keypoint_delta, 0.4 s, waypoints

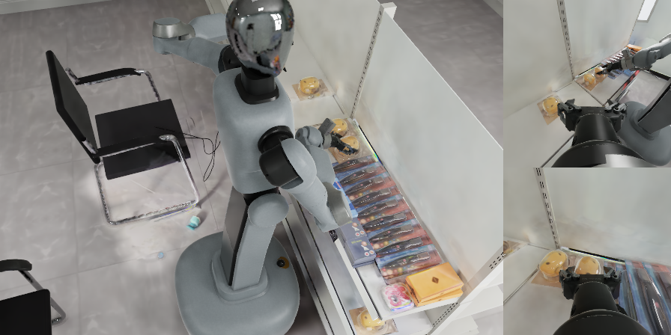R 417 1381 1313, 70 57 43, 53 -1 -85, 89. L 128 1220 1550, 66 67 -34, -46 1 -89, 102. Camera 1432, 0 76 65, 100 0 0

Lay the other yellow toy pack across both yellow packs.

R460449435491494507498496522 L500500500
